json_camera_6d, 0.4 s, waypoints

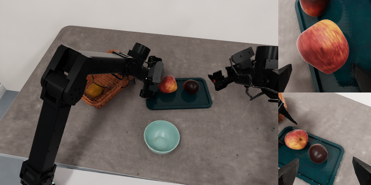R 279 -69 750, -39 -19 90, 88 -36 30, 77. L 82 -44 905, 62 24 75, -26 96 -10, 87. Camera 722, 0 -63 -78
{"right": {"position": [0.279, -0.069, 0.750], "rotation": [-0.270, -0.914, -0.304, 0.883, -0.361, 0.302], "gripper": 0.077}, "left": {"position": [0.082, -0.044, 0.905], "rotation": [0.741, 0.131, -0.659, -0.258, 0.961, -0.099], "gripper": 0.087}}

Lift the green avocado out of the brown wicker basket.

{"right": {"position": [0.279, -0.069, 0.750], "rotation": [-0.270, -0.914, -0.304, 0.883, -0.361, 0.301], "gripper": 0.078}, "left": {"position": [0.050, -0.065, 0.851], "rotation": [0.730, 0.147, -0.668, -0.275, 0.957, -0.089], "gripper": 0.063}}
